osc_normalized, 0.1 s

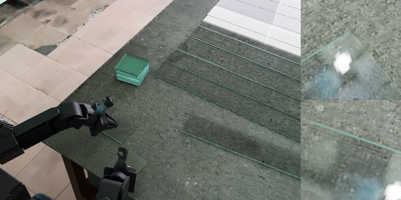R 394 -71 16, 76 26 -60, 32 -95 0, 9. L 506 62 44, 61 -47 -64, -62 -79 -1, 9. Camera -83 -476 1055, 56 36 -75, 55 -84 0

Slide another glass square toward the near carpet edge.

[-0.040, 0.017, 0.006, 0.000, -0.006, 0.007, 0.81, 0.001, 0.001, 0.002, 0.000, 0.000, 0.000, 0.82]
